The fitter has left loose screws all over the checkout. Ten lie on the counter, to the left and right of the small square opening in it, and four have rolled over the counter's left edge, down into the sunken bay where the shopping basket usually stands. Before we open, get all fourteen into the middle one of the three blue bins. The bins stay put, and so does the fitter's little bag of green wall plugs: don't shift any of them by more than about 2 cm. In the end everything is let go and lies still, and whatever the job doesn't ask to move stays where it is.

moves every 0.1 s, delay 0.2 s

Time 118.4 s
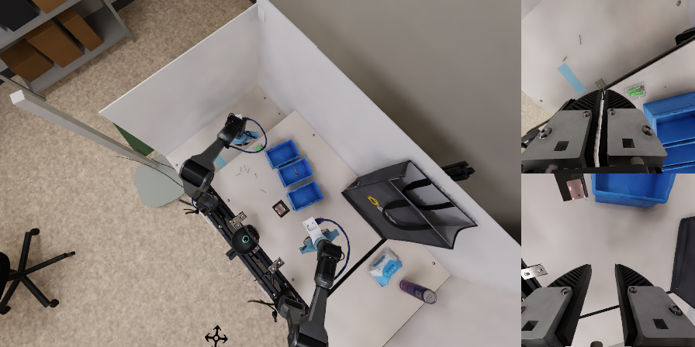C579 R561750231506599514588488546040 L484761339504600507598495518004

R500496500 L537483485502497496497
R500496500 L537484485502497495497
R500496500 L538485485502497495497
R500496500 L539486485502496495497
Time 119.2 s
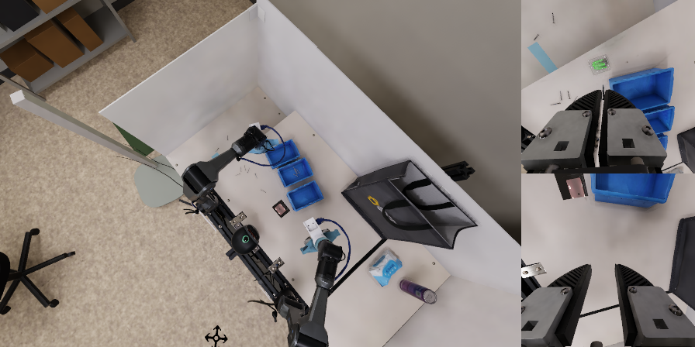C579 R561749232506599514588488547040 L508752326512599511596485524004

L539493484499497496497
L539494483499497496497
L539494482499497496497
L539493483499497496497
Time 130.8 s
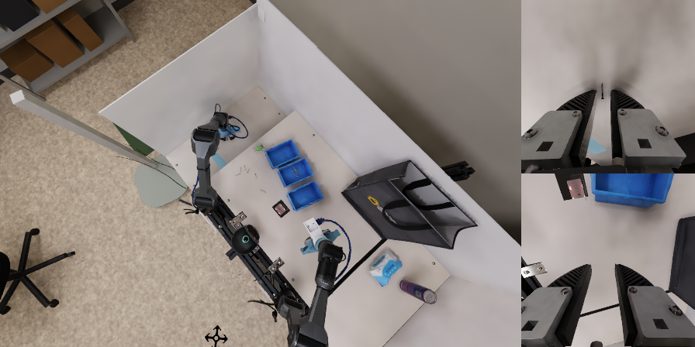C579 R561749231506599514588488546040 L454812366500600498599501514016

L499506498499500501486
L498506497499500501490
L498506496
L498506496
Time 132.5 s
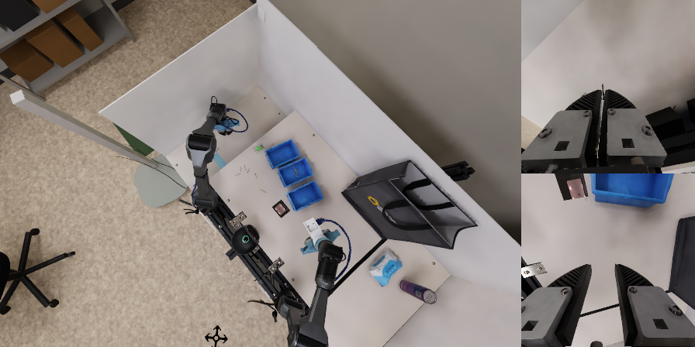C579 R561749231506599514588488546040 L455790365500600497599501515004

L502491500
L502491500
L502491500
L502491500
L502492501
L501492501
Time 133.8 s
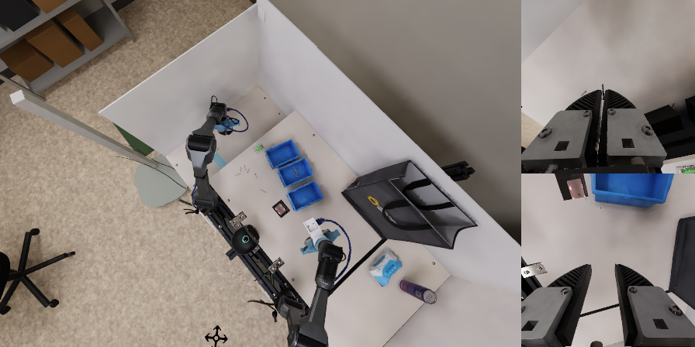C579 R561749231506599514588488546040 L455789365499600497599501515004

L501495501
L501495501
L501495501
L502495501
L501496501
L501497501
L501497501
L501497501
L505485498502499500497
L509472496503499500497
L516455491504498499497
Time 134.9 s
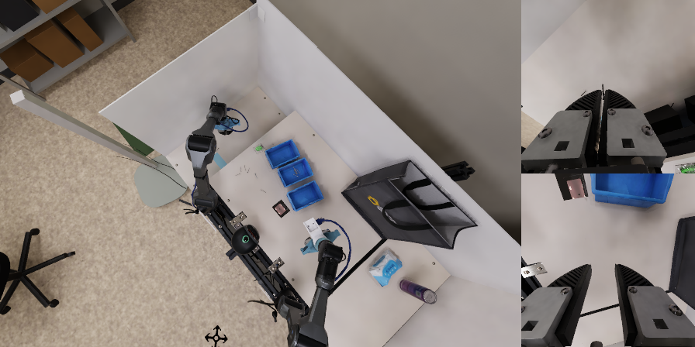C579 R561749231506599514588488546040 L456786365499600498599501515004

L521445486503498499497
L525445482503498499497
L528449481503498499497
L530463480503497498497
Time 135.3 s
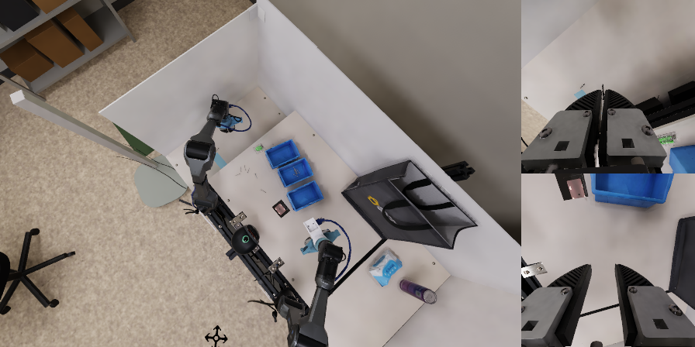C579 R561749231506599514588488546040 L463769361500600503599499517004

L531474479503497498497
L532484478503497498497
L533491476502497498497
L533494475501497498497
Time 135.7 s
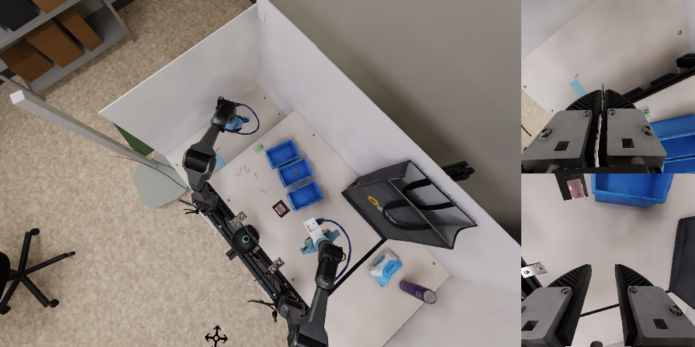C579 R561749231506599514588488546040 L472760356502600507598497519004

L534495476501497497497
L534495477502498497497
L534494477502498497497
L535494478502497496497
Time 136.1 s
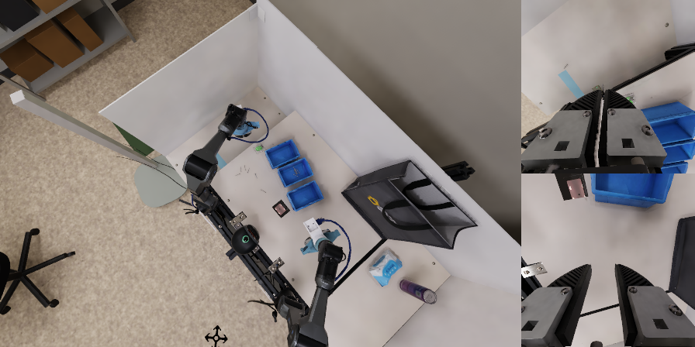C579 R561749231506599514588488546040 L485757347504600508598494521004

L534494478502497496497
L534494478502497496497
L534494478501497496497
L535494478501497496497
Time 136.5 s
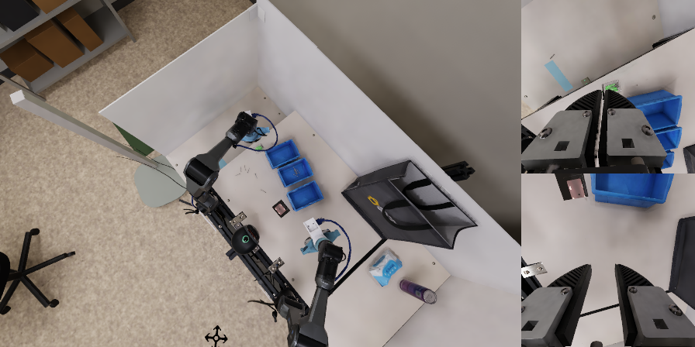C579 R561749231506599514588488546040 L497755340507599510597490523004

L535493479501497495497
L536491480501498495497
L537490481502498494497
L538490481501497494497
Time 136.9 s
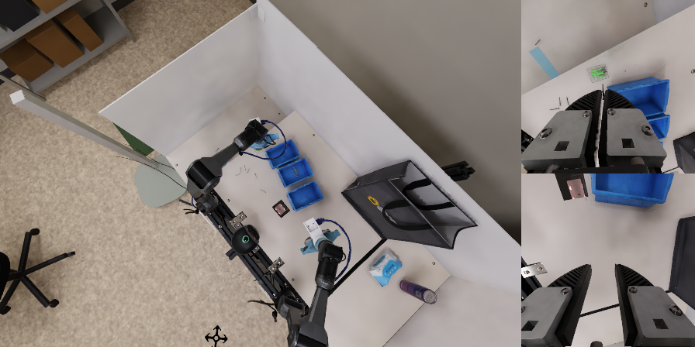C579 R561749231506599514588488546040 L506753333510599510596488525004

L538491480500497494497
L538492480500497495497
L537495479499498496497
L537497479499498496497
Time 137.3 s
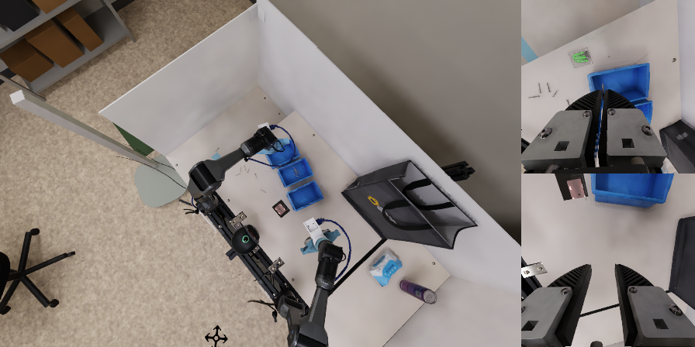C579 R561749231506599514588488546040 L519749326516598512594481528004

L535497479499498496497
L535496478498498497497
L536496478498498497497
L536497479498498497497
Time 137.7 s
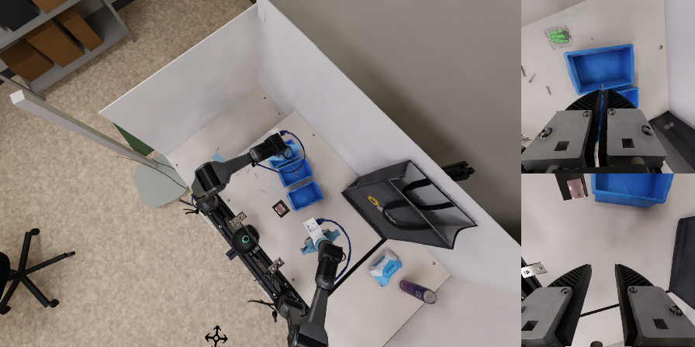C579 R561749231506599514588488546040 L531747318521597512593476530004

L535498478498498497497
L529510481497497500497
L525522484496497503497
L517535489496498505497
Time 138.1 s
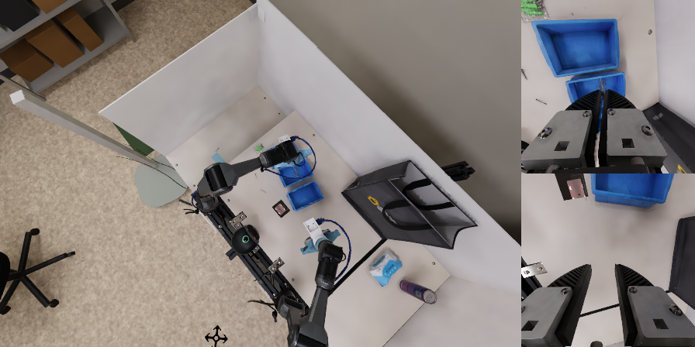C579 R561749231506599514588488546040 L543745311525596510591473532004

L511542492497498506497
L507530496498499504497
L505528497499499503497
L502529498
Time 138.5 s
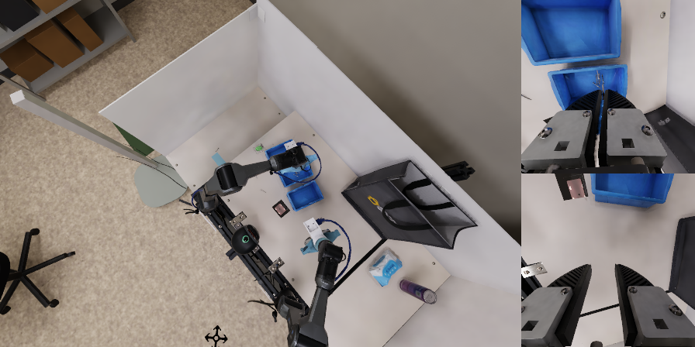C579 R561749231506599514588488546040 L547756308519598507591480535003

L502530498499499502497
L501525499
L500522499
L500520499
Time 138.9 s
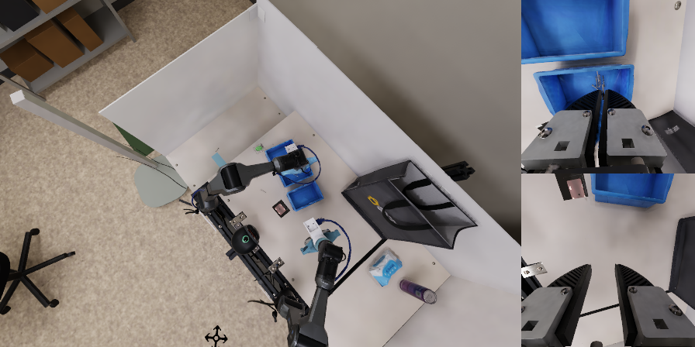C579 R561749231506599514588488546040 L548762308518598507591481536003

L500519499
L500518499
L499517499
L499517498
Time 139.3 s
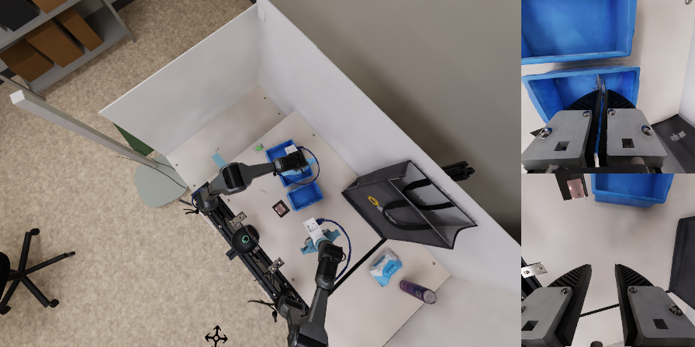C579 R561749231506599514588488546040 L548766308518598507591481536003

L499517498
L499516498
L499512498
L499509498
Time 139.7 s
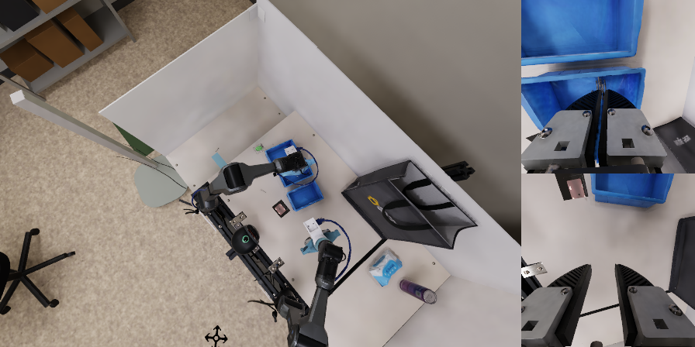C579 R561749231506599514588488546040 L548769308518598507591481536003

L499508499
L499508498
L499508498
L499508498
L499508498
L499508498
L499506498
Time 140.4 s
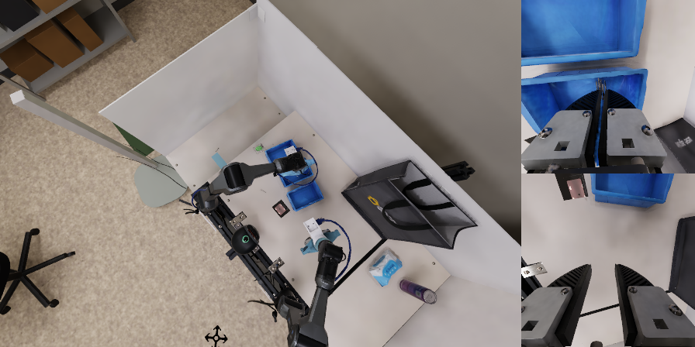C579 R561749231506599514588488546040 L548770308518598507591481536003

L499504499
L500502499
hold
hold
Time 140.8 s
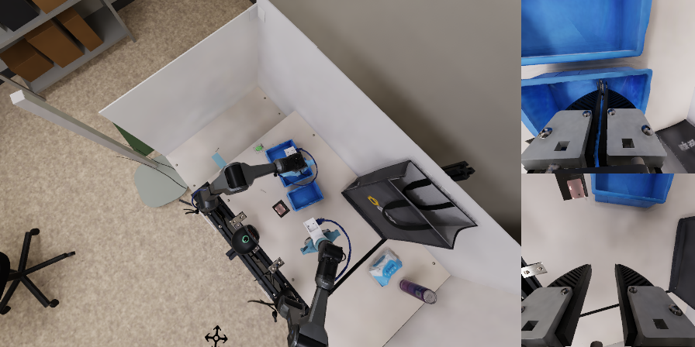C579 R561749231506599514588488546040 L548772307517598507591482536003

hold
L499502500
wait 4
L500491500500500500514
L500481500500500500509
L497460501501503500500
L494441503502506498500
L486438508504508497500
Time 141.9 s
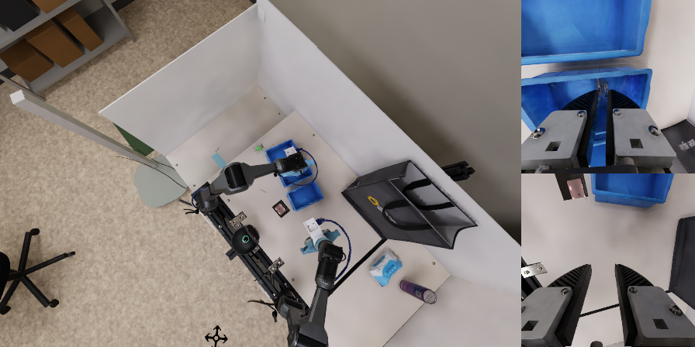C579 R561749231506599514588488546040 L548769307516598506592483536012

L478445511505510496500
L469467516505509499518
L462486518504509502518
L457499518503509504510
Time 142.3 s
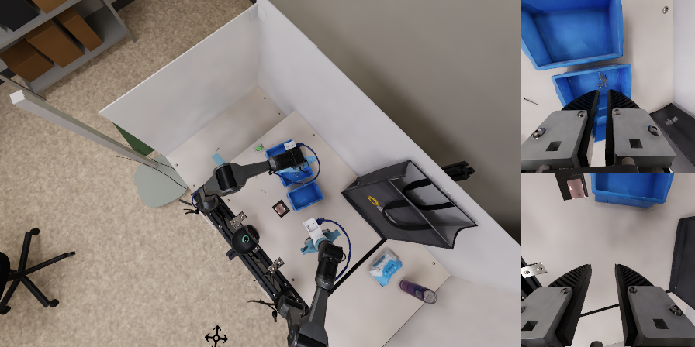C579 R561749231506599514588488546040 L543752310521597508594478526020

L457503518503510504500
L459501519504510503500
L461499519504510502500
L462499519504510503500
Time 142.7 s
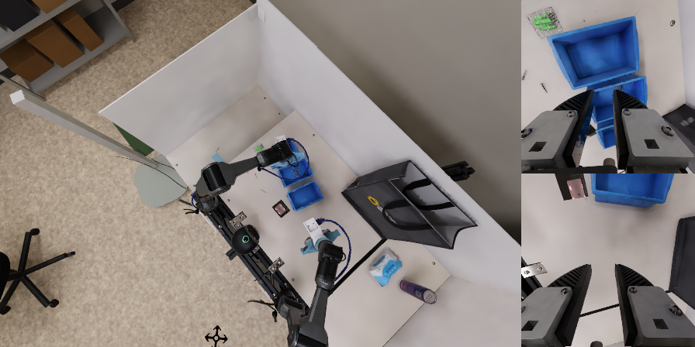C579 R561749231506599514588488546040 L528754315515598508597483517030

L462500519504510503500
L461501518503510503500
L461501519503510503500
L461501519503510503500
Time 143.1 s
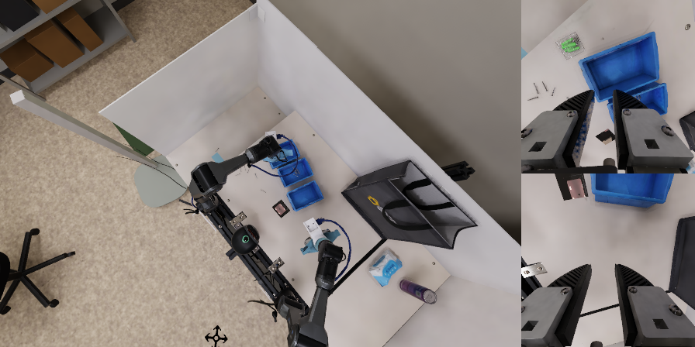C579 R561749231506599514588488546040 L515755320512599509599487506030

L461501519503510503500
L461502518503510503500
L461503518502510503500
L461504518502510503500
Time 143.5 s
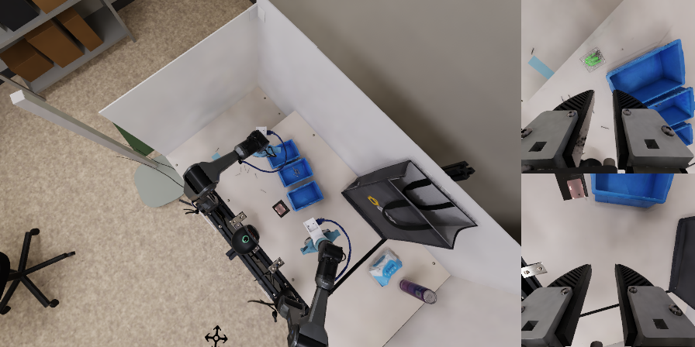C579 R561749231506599514588488546040 L502757326508599509600492496030

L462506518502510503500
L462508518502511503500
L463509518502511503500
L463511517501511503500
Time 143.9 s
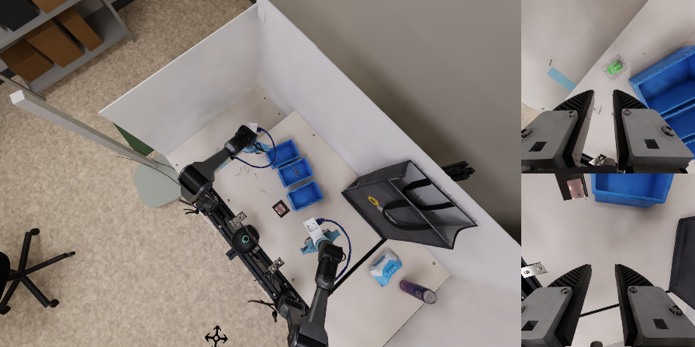C579 R561749231506599514588488546040 L489761331505600508599496486030

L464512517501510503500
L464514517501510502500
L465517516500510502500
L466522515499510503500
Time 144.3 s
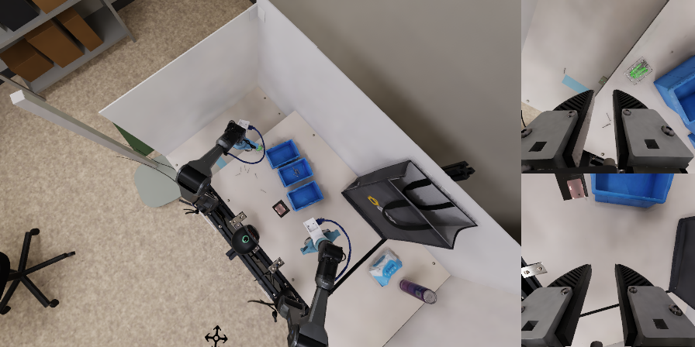C579 R561749231506599514588488546040 L475765337503600508597499474030

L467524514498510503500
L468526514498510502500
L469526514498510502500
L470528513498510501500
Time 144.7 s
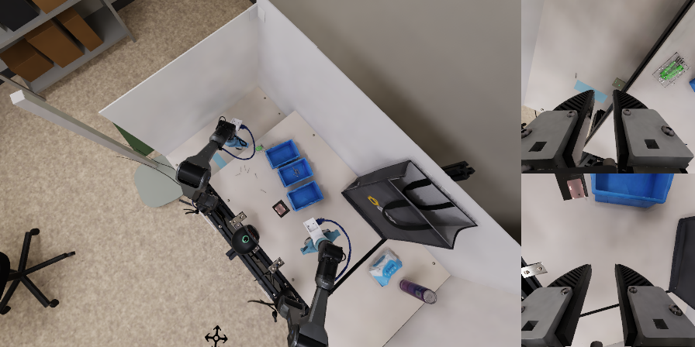C579 R561749231506599514588488546040 L464773342500600505593502464030

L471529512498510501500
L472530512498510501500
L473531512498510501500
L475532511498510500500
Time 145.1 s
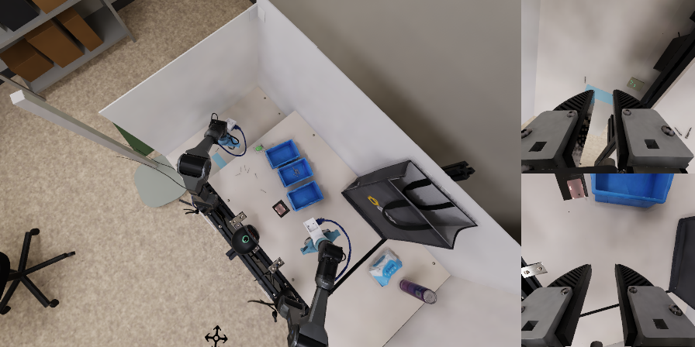C579 R561749231506599514588488546040 L455782345499600503589502455030

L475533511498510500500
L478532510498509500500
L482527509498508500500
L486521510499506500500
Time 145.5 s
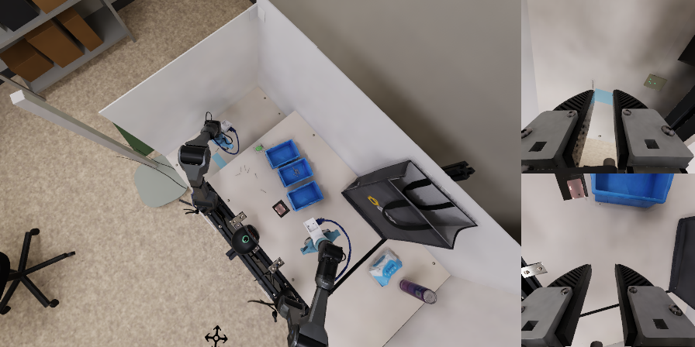C579 R561749231506599514588488546040 L446795347499600498583500444030

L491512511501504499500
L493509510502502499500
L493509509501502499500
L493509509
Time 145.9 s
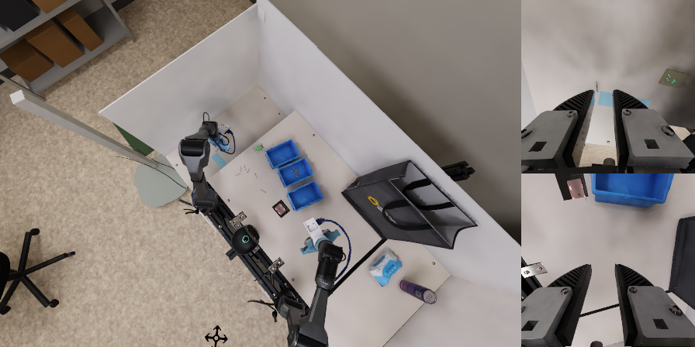C579 R561749231506599514588488546040 L443800348499600497580499441030

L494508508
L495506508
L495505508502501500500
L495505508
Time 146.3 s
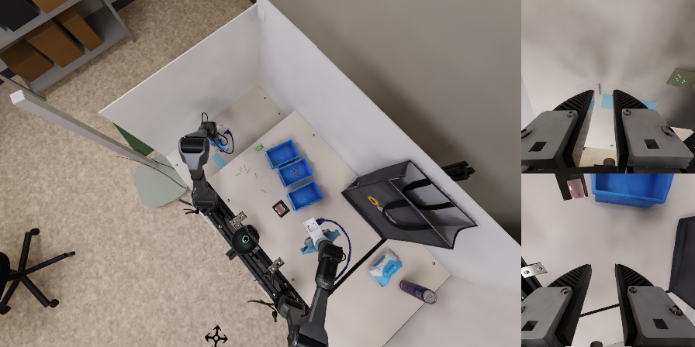C579 R561749231506599514588488546040 L442803349499600496580498440030

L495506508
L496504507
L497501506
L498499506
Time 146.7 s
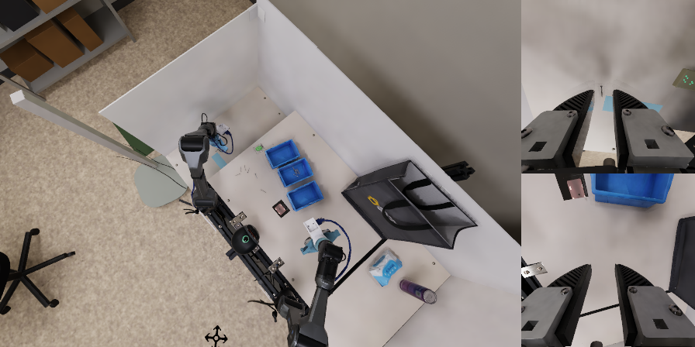C579 R561749231506599514588488546040 L441806349499600497579499439030

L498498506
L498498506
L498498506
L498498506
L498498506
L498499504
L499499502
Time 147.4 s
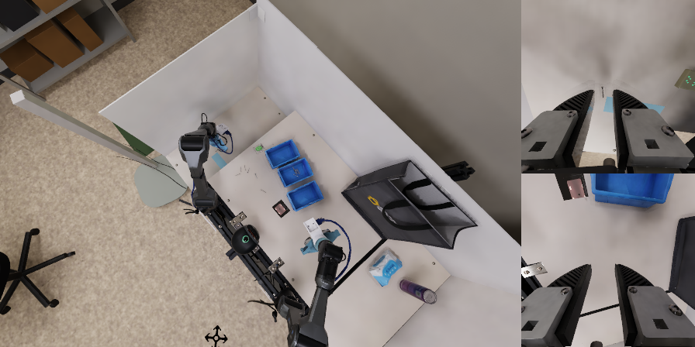C579 R561749231506599514588488546040 L440806350499600498579499439030

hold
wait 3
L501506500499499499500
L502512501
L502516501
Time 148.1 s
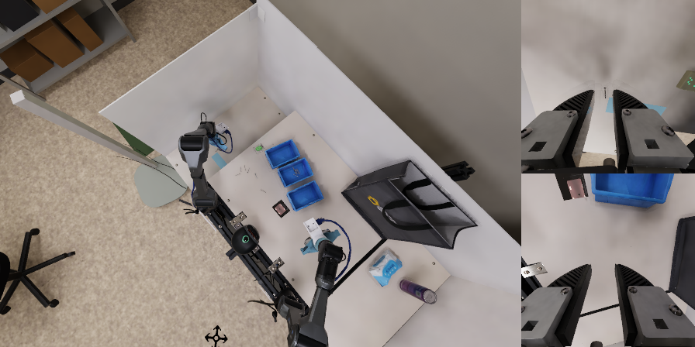C579 R561749231506599514588488546040 L440806351500600498579499439030

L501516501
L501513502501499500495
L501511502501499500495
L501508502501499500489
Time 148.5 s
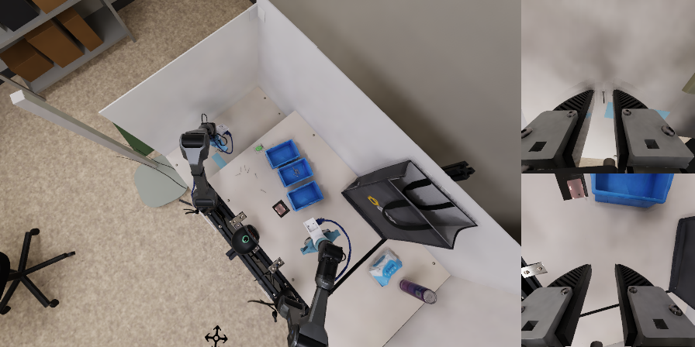C579 R561749231506599514588488546040 L440811351500600497580498439027

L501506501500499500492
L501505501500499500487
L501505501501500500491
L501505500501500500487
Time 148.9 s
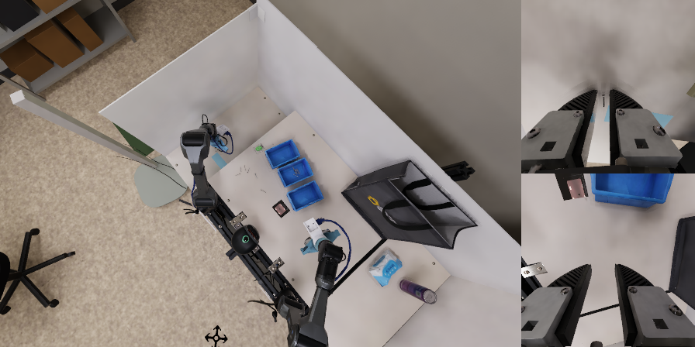C579 R561749231506599514588488546040 L440812351500600497580498440014

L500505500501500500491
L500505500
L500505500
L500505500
